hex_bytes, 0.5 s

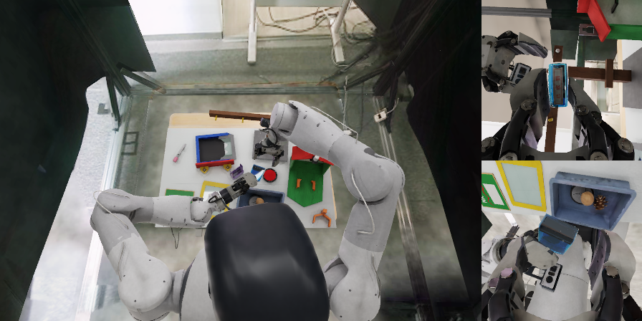R 79 973 414, -25 96 -15, 96 23 -14, 67. L 44 1016 351, 86 -8 51, 9 100 1, 19. Camera 1239, -1 92 39, 100 1 0

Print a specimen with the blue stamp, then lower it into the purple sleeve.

7BA7B6835BF87A46E28C87027645F995AC2A773FED
